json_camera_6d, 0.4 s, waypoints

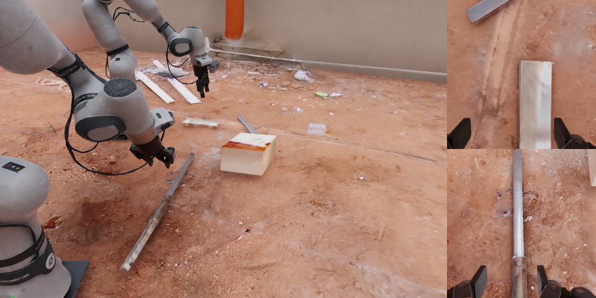R -213 50 934, 8 55 83, 98 13 -17, 58. L -101 -300 1555, 14 85 50, -22 52 -82, 89. Camera 676, 0 -87 -49
{"right": {"position": [-0.213, 0.050, 0.934], "rotation": [0.201, -0.828, 0.524, 0.977, 0.128, -0.173], "gripper": 0.058}, "left": {"position": [-0.101, -0.300, 1.555], "rotation": [0.965, -0.007, -0.264, -0.221, 0.521, -0.825], "gripper": 0.089}}

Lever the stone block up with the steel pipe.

{"right": {"position": [-0.214, 0.156, 1.004], "rotation": [0.188, -0.556, 0.810, 0.982, 0.104, -0.157], "gripper": 0.058}, "left": {"position": [-0.153, -0.187, 1.599], "rotation": [0.973, 0.114, -0.202, -0.232, 0.479, -0.847], "gripper": 0.089}}
